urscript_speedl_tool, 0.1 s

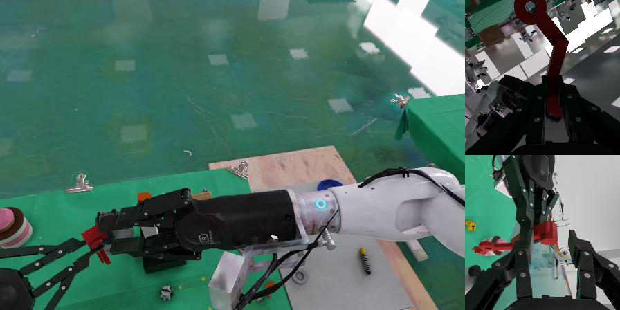R -129 365 167, -99 11 -10, -14 -96 24, 42. L -165 398 168, 74 6 67, -58 -45 68, 12. Camera 763, 6 75 65, 100 -7 0

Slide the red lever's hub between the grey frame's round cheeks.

speedl(in_tool([0.001, -0.001, 0.032, 0.00, 0.00, 0.00]), a=5) # right
rq_move(144) # right
speedl(in_tool([0.000, 0.000, 0.000, 0.00, 0.00, 0.00]), a=5) # left
rq_move(255) # left
